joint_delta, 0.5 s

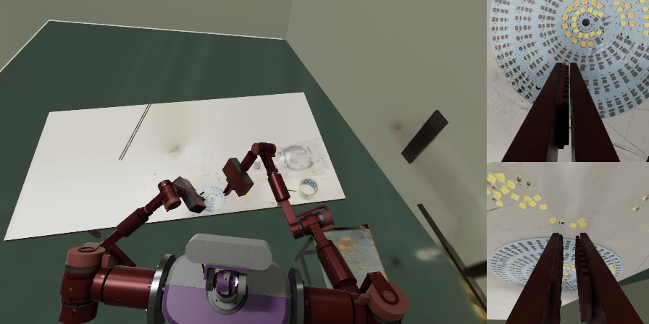R joints 157 -105 -112 -33 45 103 86, 501 79 19, -29 41 -86, -81 -58 -1, 7. L joints 59 74 -47 -110 -34 93 -4, 450 189 18, 28 -33 -90, -77 -64 0, 0. Camera -92 -26 1171, 56 3 -83, 10 -99 3

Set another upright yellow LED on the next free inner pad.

R497502500499501504496499
